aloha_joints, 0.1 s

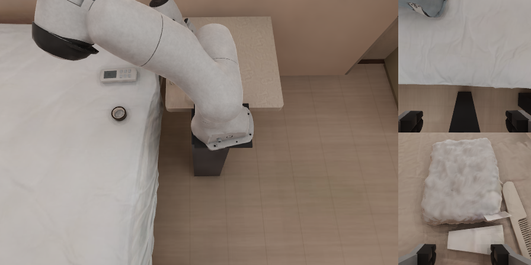R joints 4 48 -49 -153 68 152 132, 70 -626 49, -33 9 -94, 28 96 -1, 52. L joints 0 -39 1 -160 0 119 44, 320 331 361, -2 0 -100, 3 -100 0, 78. Camera 47 38 936, -1 -36 -93, -100 1 0
[0.006, -0.684, 0.014, -2.784, 0.007, 2.076, 0.770, 1.00, 0.062, 0.839, -0.852, -2.678, 1.181, 2.653, 2.310, 0.67]

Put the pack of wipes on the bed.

[0.006, -0.684, 0.014, -2.784, 0.007, 2.076, 0.770, 1.00, -0.191, 0.809, -0.666, -2.634, 1.484, 2.770, 1.967, 0.61]
